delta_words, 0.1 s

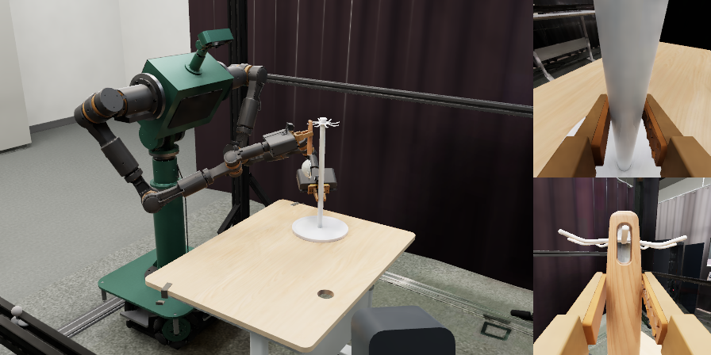R 143 478 1756, 95 -27 18, 18 -3 -98, 22. L 197 728 1777, 7 31 -95, -100 1 -7, 19. Camera 857, 0 34 94, 100 0 0

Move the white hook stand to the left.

R right 2 down 2 tipaway 0 close 22 L right 0 close 19
